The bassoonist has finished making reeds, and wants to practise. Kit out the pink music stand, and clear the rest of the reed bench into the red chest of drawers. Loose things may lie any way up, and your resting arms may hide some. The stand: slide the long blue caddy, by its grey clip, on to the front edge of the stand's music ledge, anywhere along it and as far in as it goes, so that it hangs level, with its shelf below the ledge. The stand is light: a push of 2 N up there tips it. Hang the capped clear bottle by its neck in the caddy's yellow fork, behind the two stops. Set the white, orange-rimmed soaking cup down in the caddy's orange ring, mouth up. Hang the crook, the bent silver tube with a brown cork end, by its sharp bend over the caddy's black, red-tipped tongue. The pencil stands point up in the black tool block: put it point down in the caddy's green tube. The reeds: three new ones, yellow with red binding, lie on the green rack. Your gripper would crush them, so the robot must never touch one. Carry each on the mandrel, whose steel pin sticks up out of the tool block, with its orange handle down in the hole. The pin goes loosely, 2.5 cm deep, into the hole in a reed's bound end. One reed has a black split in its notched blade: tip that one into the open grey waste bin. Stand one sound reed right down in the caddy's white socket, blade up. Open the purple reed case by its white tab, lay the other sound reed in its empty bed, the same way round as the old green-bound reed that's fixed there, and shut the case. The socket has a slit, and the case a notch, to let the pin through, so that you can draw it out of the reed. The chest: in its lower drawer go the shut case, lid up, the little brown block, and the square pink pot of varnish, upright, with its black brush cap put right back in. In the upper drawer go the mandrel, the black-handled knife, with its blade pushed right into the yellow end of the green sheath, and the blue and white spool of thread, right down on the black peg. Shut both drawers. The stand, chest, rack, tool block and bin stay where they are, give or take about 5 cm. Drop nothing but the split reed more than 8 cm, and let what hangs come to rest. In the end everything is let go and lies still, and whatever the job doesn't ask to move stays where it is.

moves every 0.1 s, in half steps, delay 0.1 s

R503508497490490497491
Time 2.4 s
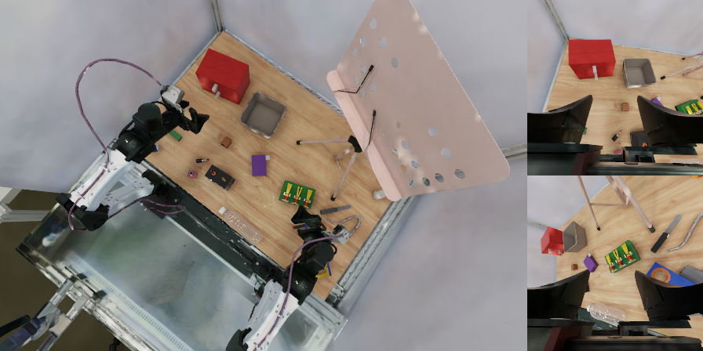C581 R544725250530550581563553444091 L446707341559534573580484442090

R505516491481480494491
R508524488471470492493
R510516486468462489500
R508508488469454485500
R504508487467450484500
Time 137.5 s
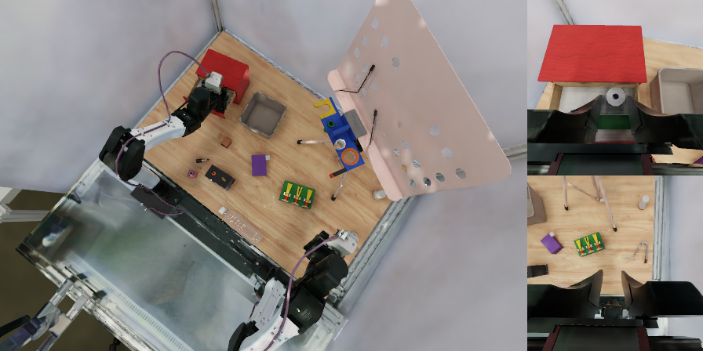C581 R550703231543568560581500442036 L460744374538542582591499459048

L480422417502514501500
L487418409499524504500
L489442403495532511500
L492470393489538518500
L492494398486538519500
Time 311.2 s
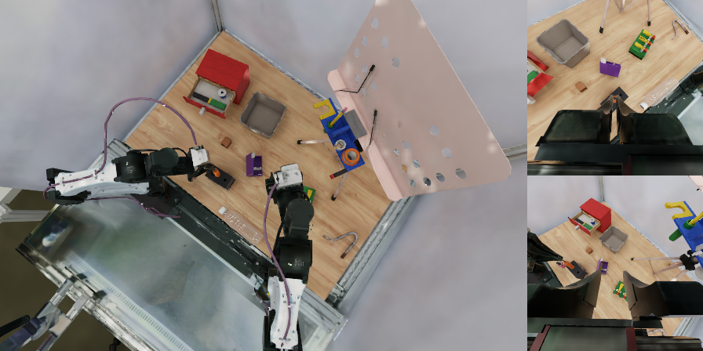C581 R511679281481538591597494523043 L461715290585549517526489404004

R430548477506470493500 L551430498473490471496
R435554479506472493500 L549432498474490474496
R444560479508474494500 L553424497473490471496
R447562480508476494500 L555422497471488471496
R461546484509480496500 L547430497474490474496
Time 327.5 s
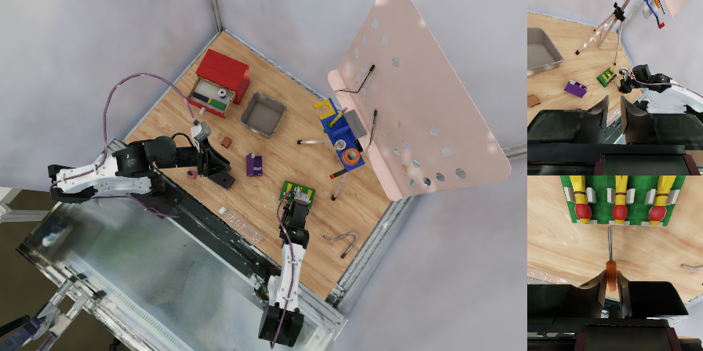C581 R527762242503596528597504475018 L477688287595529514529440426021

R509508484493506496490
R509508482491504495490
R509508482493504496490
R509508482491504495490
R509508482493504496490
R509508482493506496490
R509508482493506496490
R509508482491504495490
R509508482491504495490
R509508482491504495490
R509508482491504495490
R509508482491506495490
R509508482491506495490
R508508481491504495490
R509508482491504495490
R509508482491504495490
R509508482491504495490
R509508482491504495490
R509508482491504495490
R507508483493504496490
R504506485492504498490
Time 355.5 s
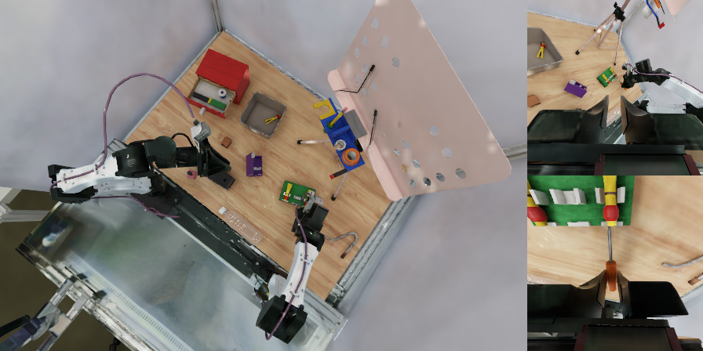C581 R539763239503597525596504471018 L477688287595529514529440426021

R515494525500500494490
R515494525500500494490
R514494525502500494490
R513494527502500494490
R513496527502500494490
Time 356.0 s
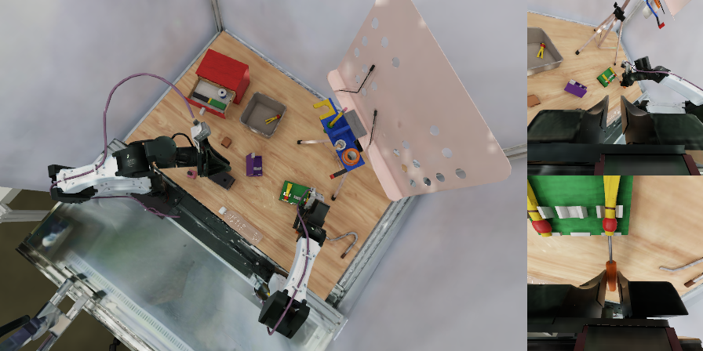C581 R541762242503597524596504471018 L477688287595529514529440426021

R511496526502500494490
R510496522502500494490
R508496515500500494490
R507496512500500494490
R507494512500500494490
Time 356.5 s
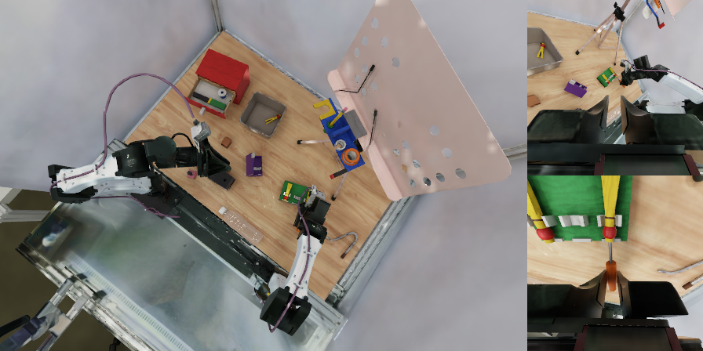C581 R541762244503597525596504471018 L477688287595529514529440426021

R507496512500500494490
R507496512
R507496510
R507496510
R505496510
R507496510
R507496510
R507496510
R505496510
R507496510
R505496510
R506496508
R506496508
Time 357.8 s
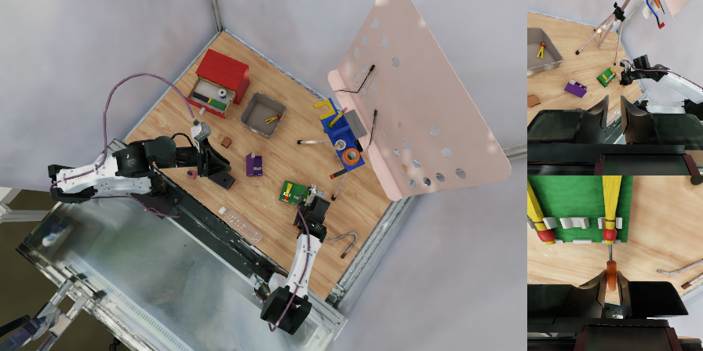C581 R542762244504597524596503472018 L477688287595529514529440426021

R506496508
R506496508
R507496506
R505496506
R505496506
R505498506
R505498504
R505498504
R505498504
R505498504
R505490504510502495490
R504484501519502491490
R502476499531502488490
R498472491537502488490
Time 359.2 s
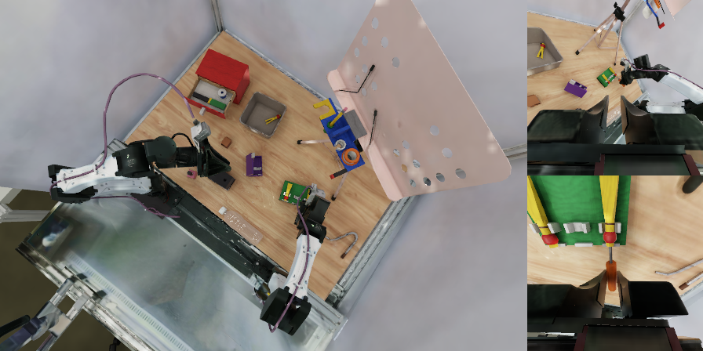C581 R542760246508595531596501472018 L477688287595529514529440426021

R497476489539500488490
R496482491541500489490
R498488493538500490490
R497490495536498492490
R499492502526498495490
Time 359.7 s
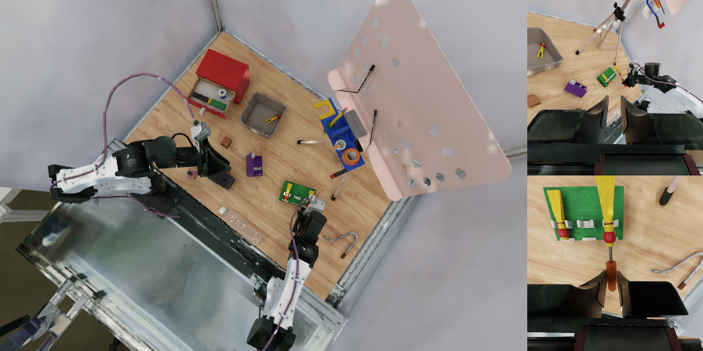C581 R542755244516585549596499471018 L477688287595529514529440426021

R499500504517498499490
R499506502508496500490
R498512499
R497514495
R497514495
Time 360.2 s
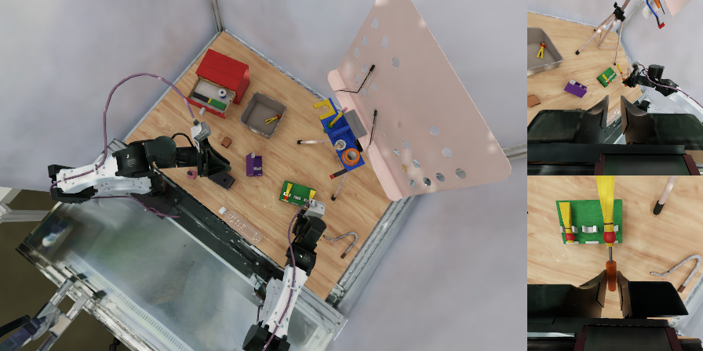C581 R542753245518581557596499471018 L477688287595529514529440426021

R497514495
R497514495
R497512495
R497514495
R497514495
R497514495
R498514493
R498514493
R497510495
R499504498
R498504499
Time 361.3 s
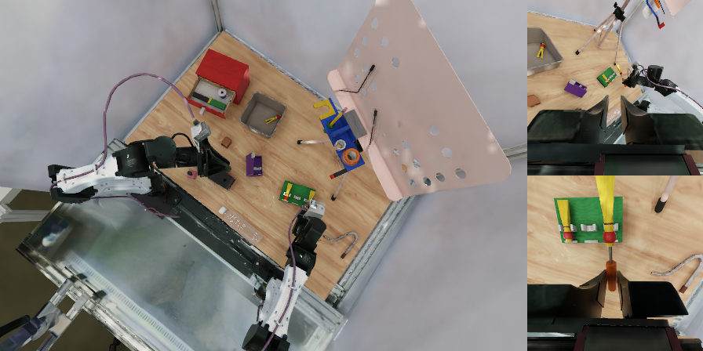C581 R542754244517581556596500471018 L477688287595529514529440426021

R499504498
R499504498
R499504498
R499504498
R499504498
R499504498
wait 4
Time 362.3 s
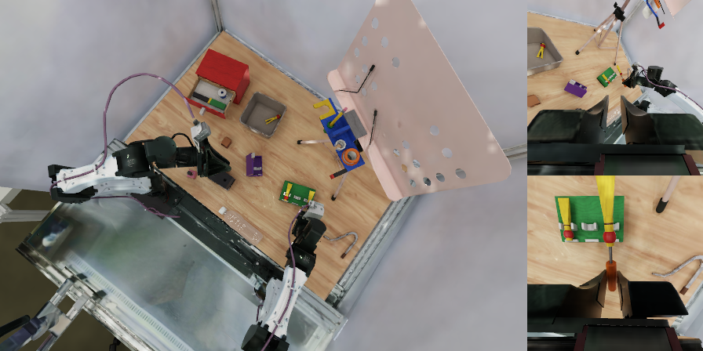C581 R542755244517580557596500472018 L477688287595529514529440426021

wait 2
R499476516508508494490
R501452534518514487490
R502424551529522479490
R506402564537528473490
R515388571540536470490
R521376577544540469490
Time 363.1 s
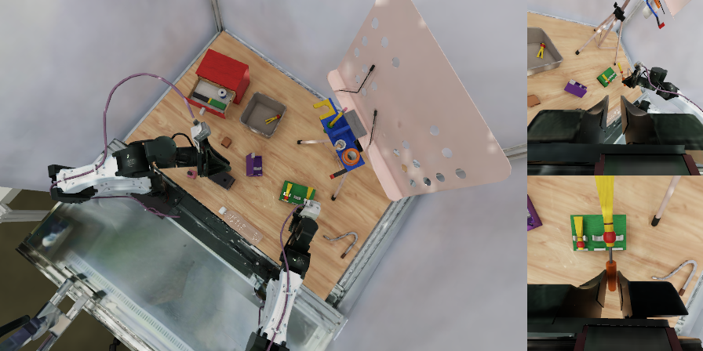C581 R539748250524572564595496469018 L477688287595529514529440426021

R526366581547542466490
R527364579549544467490
R528366575549546467490
R529366573551546469490
R527362571553546470490
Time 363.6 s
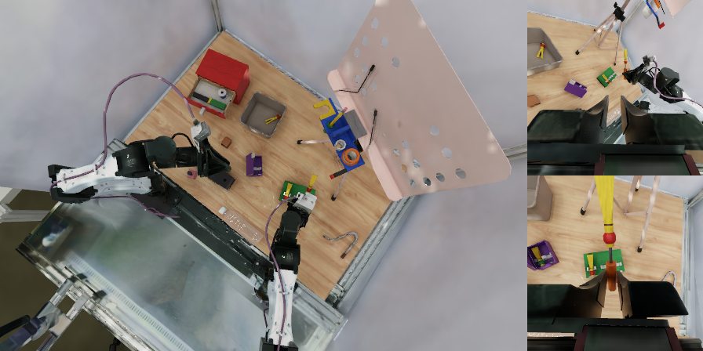C581 R540731263546551573588486454018 L477688287595529514529440426021

R525358570555546468490
R522354569555544468490
R520354566555544468490
R519352562555544468490
R516350559555542468490
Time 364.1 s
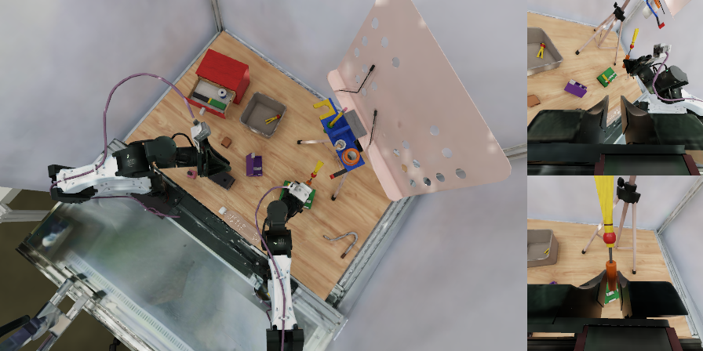C581 R542713277566522572575484436018 L477688287595529514529440426021

R513350556555540468490
R510350553555538470490
R507354548552536472490
R504360543552534473490
R511390528541526483490
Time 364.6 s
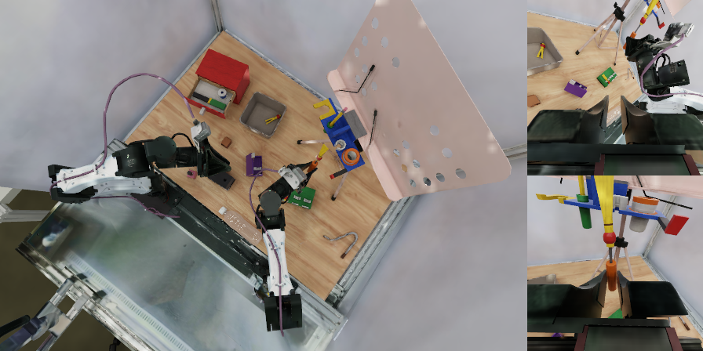C581 R544693290579489561559488421018 L477688287595529514529440426021

R515418513530518490490
R518444503520512495490
R514458502515508498490
R514476508508506500490
R515490513
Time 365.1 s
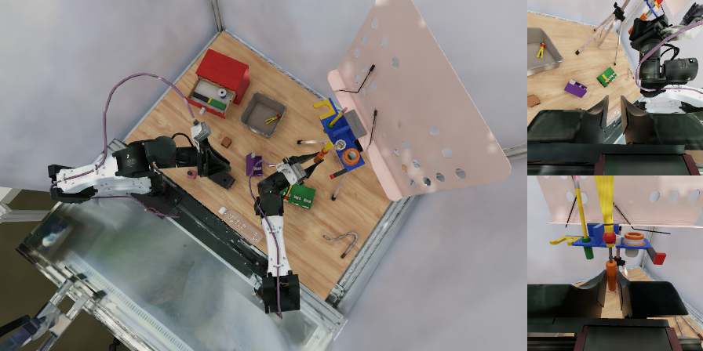C581 R546682293582475551552497415018 L477688287595529514529440426021

R516492517
R515492519
R514494523
R508496523
R501498523
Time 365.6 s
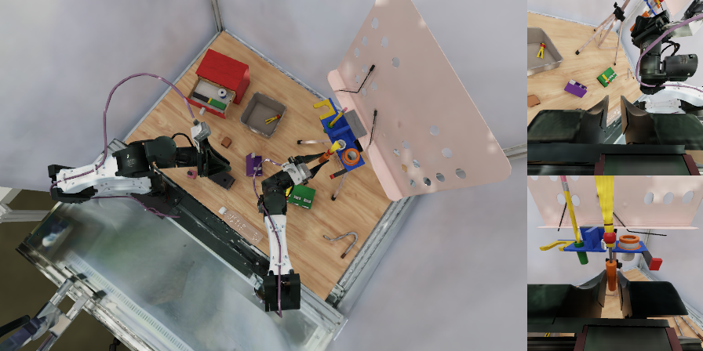C581 R550681292584474547549498413018 L477688287595529514529440426021

R495498524
R493496525
R493496523
R493496523
R493496523
R493496523
R493496523
R494498521
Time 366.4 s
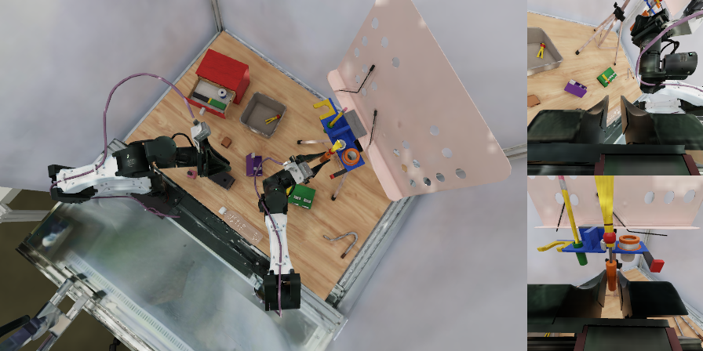C581 R551681293584474548549498413018 L477688287595529514529440426021

R496500513
R497500510
R498498508
R498498506
R498498506
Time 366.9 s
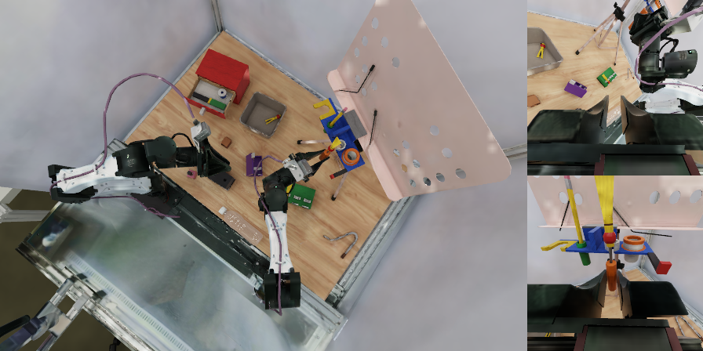C581 R550681295583475549550498413018 L477688287595529514529440426021

R498498506
R498498506
R498498506
R499498504
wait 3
R503500503
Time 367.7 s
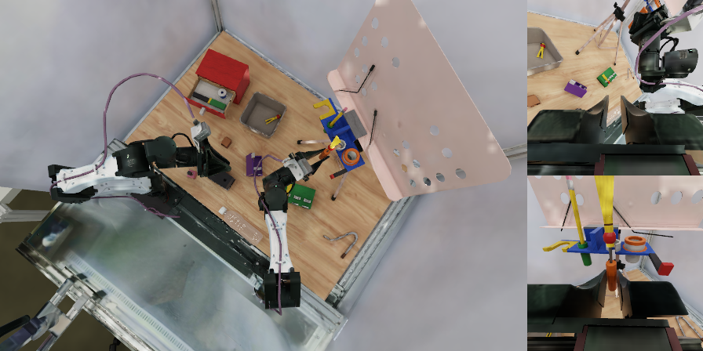C581 R550681295583475549550498414018 L477688287595529514529440426021

R507500504
R511500505
R515500504
R515500504
R515500506501500502490
R511500505
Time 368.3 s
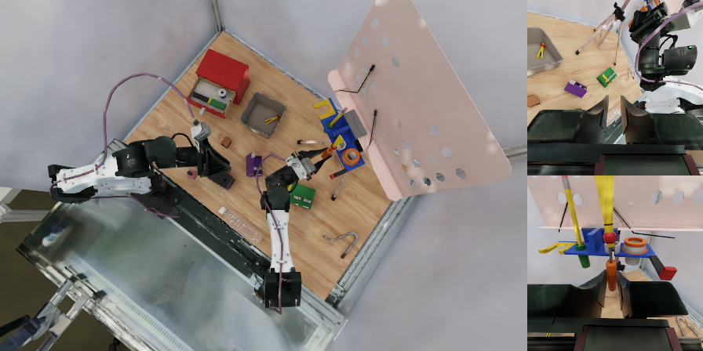C581 R552680296583475549550498414018 L477688287595529514529440426021

R505500504
hold
hold
hold
hold
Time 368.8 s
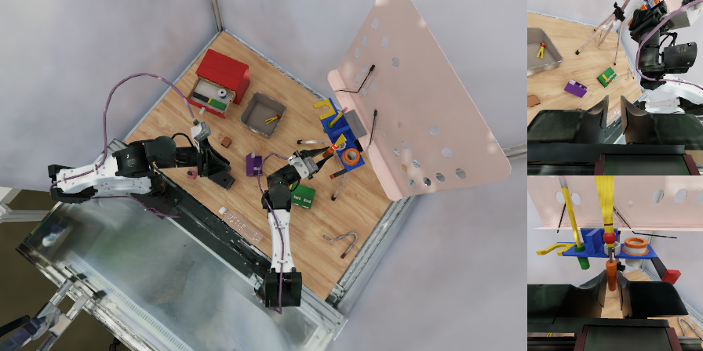C581 R553681297583475549551498414018 L477688287595529514529440426021

R504500501
R506500502
R508500502
R510500503
R510500503
R509500505
R509502505
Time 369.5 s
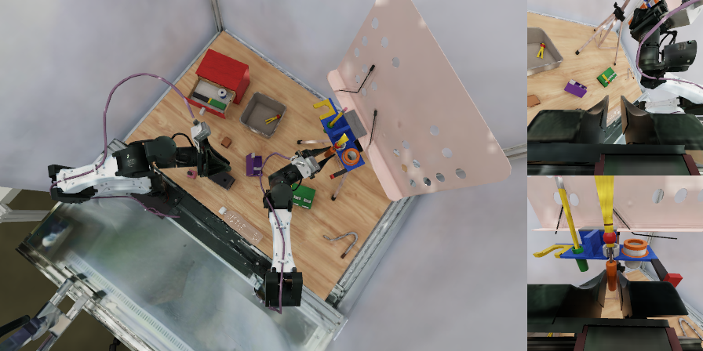C581 R555680297584475549550499414018 L477688287595529514529440426021

R509502505
R505502504
hold
hold
hold
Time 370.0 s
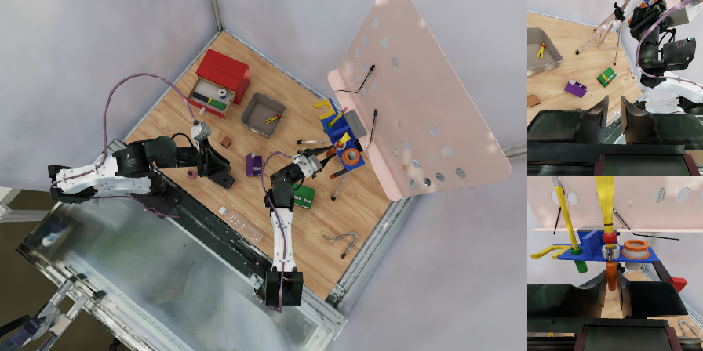C581 R556680298584475549550499414018 L477688287595529514529440426021

hold
R504500501
R506500502
R510500503
R510500503
R509500505501500498490
R509500505
R507500504
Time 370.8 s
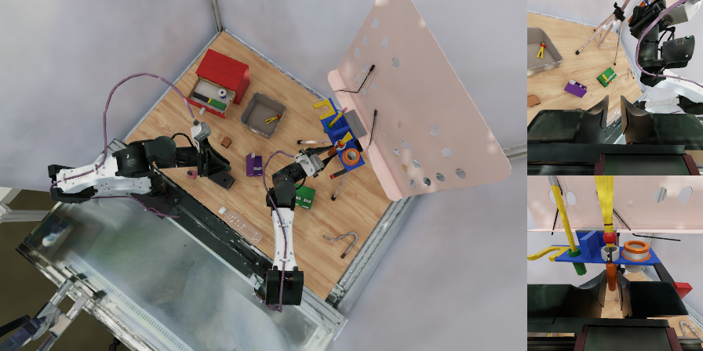C581 R557681299583475549550498414018 L477688287595529514529440426021

R504498501
R501494498
R501494498
R501494498
R501494498
R501494498
R501494498
R501496498
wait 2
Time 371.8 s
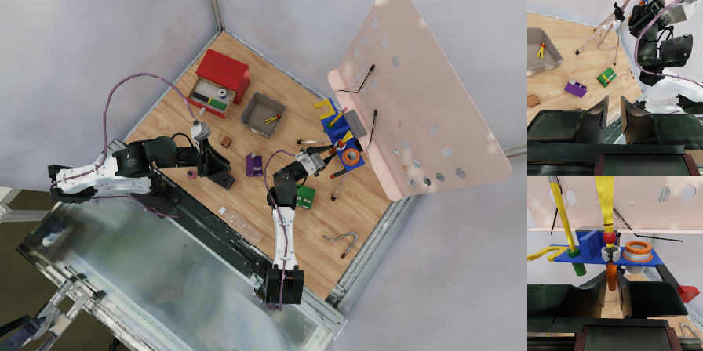C581 R558681299583475549551498414018 L477688287595529514529440426021

hold
hold
hold
hold
hold
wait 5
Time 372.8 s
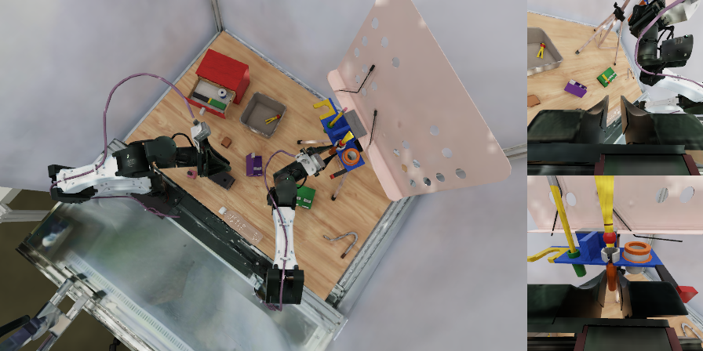C581 R558680299583475549551499414018 L477688287595529514529440426021

R501506498
R500512500
R500518500
R500524500
R500532500
R500538500
R500538500494500500490
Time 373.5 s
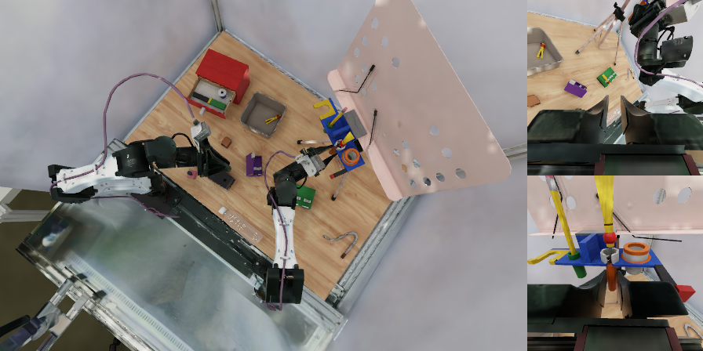C581 R558680299583473548551501414018 L477688287595529514529440426021

R499542502491500502490
R501542502491500502490
R500540500494500500490
R499542502494500500490
R499544502494500500490
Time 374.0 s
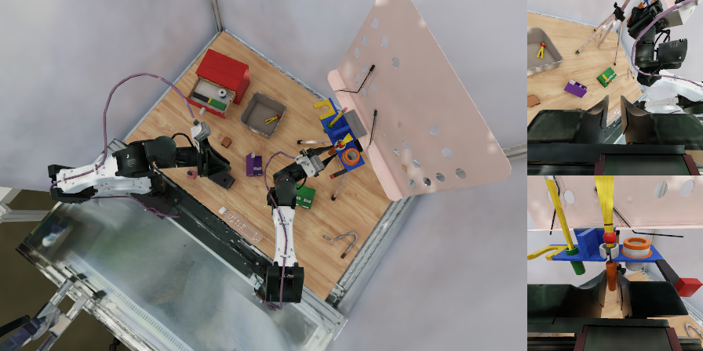C581 R558682299583473548550501414018 L477688287595529514529440426021

R500538500494500500490
R500534500494500500490
R500528500494500500490
R500526500494500500490
R500528500491500502490
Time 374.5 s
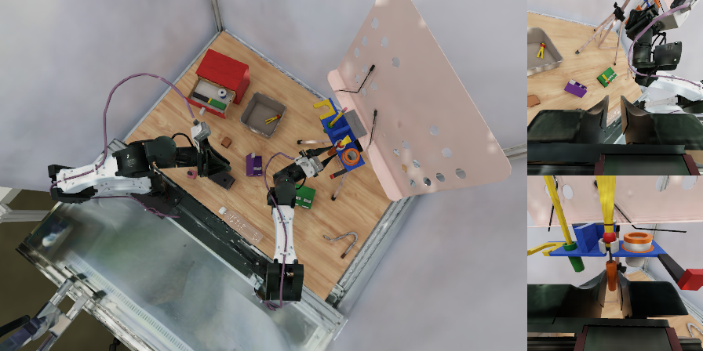C581 R558684299583473548550502414018 L477688287595529514529440426021

R500528500491500502490
R500528500491500502490
R500528500491500502490
R500528500491500502490
R500528500491500502490
R500526500491500502490
R500520500494500500490
R500512500
R500506500
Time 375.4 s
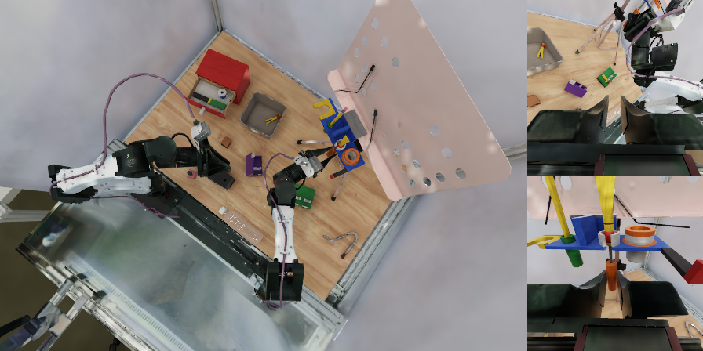C581 R558687299583474549551499414018 L477688287595529514529440426021

R500504500
R500506500
R500504500
R500504500
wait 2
R500512500
R500524500
R500530500
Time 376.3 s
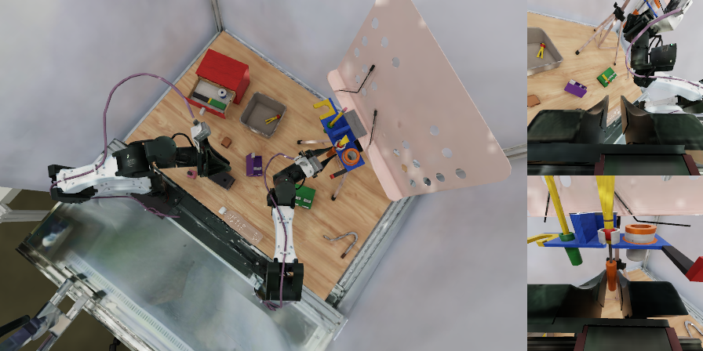C581 R558688299583475549551499414018 L477688287595529514529440426021

R502528501
R500518500
R501506498
R501502498
R501504498
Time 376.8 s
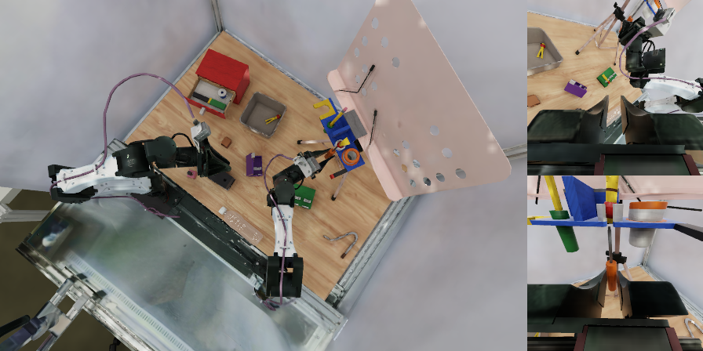C581 R558694299583476550551497414018 L477688287595529514529440426021

R501510498
R501512498
R500506500
hold
R501492498
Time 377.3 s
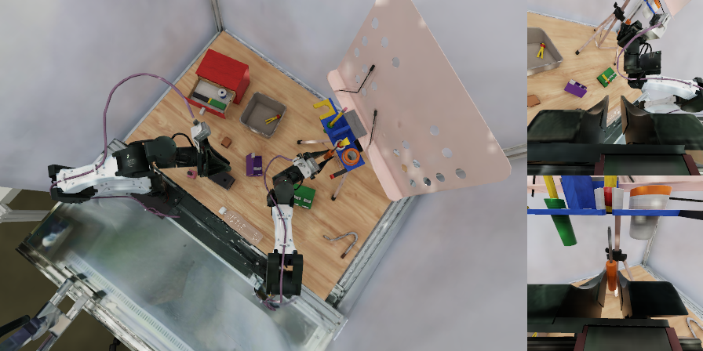C581 R558697299583476550551497414018 L477688287595529514529440426021

R501492498
R501492498
R501492498
R501494498
R501494498
R500494500
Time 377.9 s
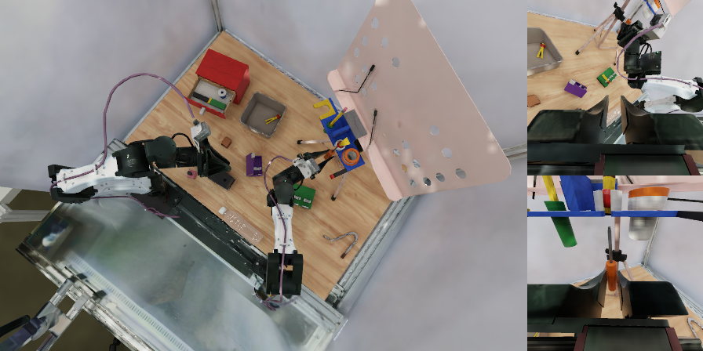C581 R558696299583475550551498414018 L477688287595529514529440426021

hold
hold
R476502489
R454504478
R442520464491496508490
R435526452485494514490
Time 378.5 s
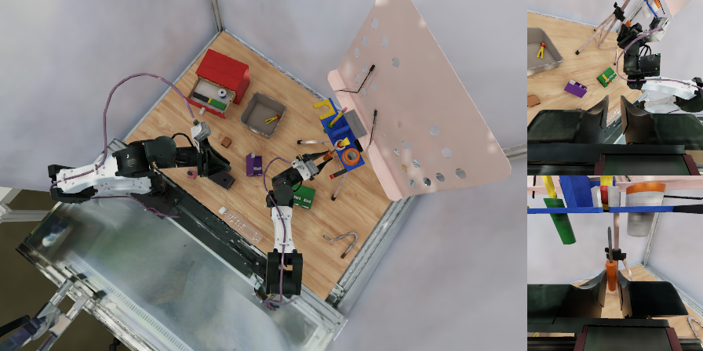C581 R556698298583476550551498414018 L477688287595529514529440426021

R446530436477490522490
R457530427475488530490
R463546427467486536490
R461568432460484538490
R456592437451480538490
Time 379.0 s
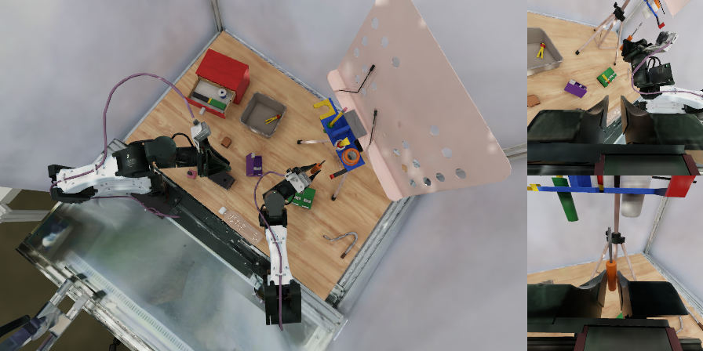C581 R548702287581492559559496419018 L477688287595529514529440426021

R454608437446476536490
R451610433446476536490
R450604427448476537490
R449596425449476537490
R450588423451476538490
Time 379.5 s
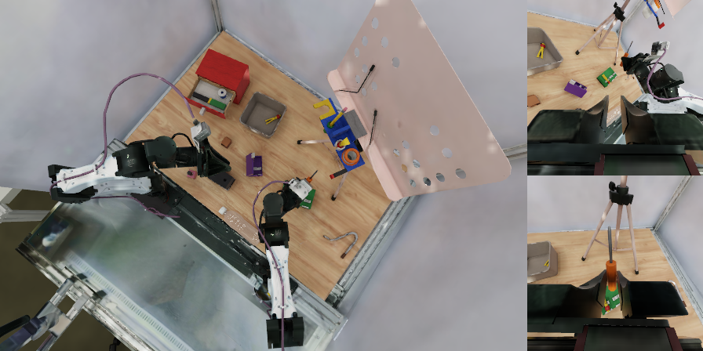C581 R541717277570525567571490430018 L477688287595529514529440426021

R450580423453476538490
R454572422456478537490
R456566423458480538490
R458560421458480536490
R460558422458480536490
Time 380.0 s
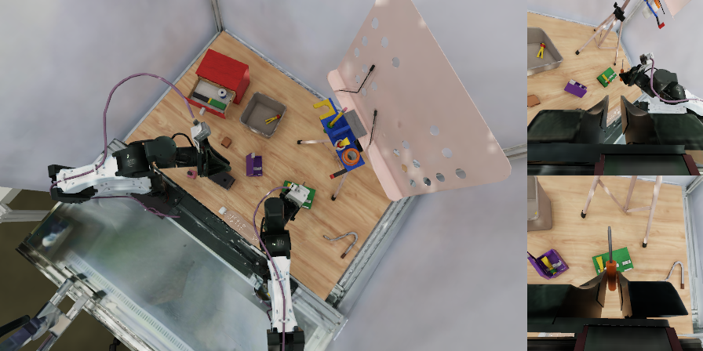C581 R532733265550558564583490445018 L477688287595529514529440426021

R458558421458480536490
R458558421460478536490
R457560419458478536490
R456562416459476534490
R456564416457474533490
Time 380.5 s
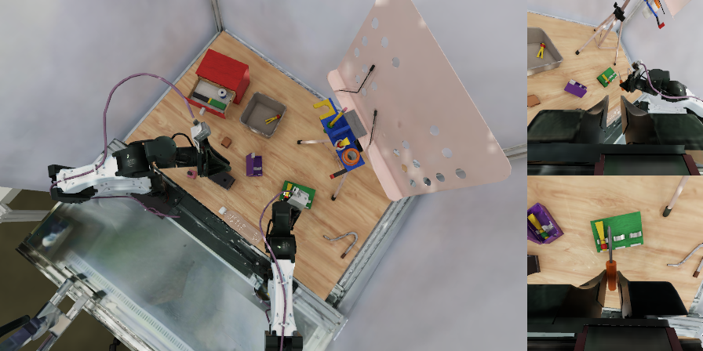C581 R525744253527581552590499456018 L477688287595529514529440426021

R456566414457472533490
R459560419457474531490
R467546434466478523490
R474546453472480519490
R482546468477482514490
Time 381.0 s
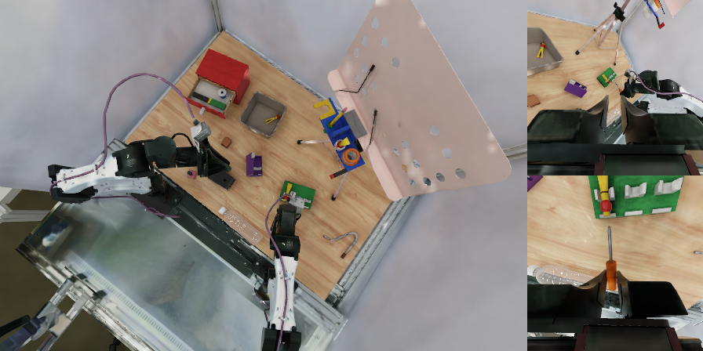C581 R518755241504593535594509466018 L477688287595529514529440426021

R490544476480486511490
R496532493486488506490
R504516509495492503490
R506506521500492500490
R509500519502494499490
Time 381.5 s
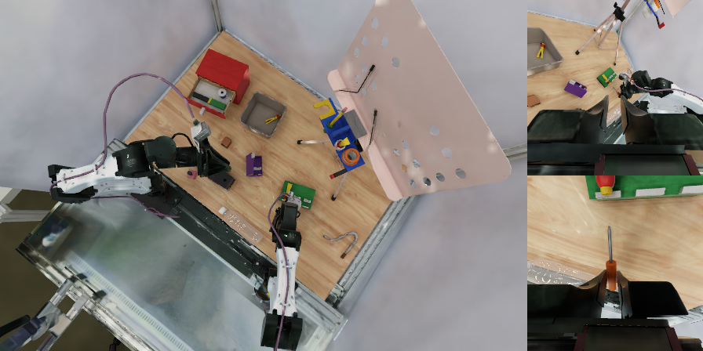C581 R517762238496597525594512469018 L477688287595529514529440426021

R508496521503494497490
R510490524504496495490
R511488528504496495490
R512486531504496495490
R512482529506496495490
